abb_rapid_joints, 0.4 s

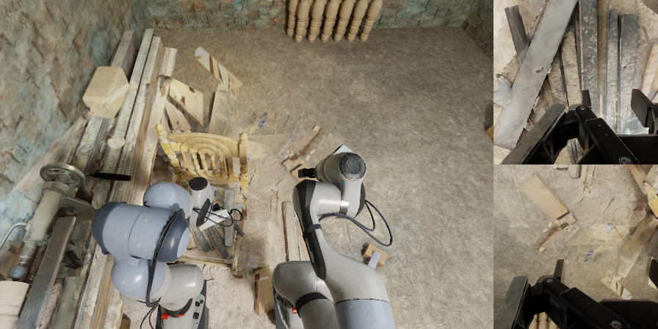R joints -2 -62 -8 -158 -5 125 -5, 350 -298 505, 48 -1 -88, 2 100 0, 88. L joints 5 -5 -22 -166 -2 161 -43, 330 147 150, -1 2 -100, -46 89 2, 47. Camera -175 -18 1357, 56 -2 -83, -4 -100 0
T_ROB_R: MoveAbsJ [-2.1,-62.4,-8.1,-158.3,-4.7,125.3,-5.0], vmax, fine, tool0;
T_ROB_R: g_MoveTo 88.0;
T_ROB_L: MoveAbsJ [4.8,-4.5,-21.7,-165.7,-1.6,161.1,-42.8], vmax, fine, tool0;
T_ROB_L: g_MoveTo 47.4;

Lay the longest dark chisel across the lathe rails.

T_ROB_L: MoveAbsJ [-4.6,21.0,-4.0,-157.0,26.5,175.8,-63.4], vmax, fine, tool0;
T_ROB_L: g_MoveTo 40.3;
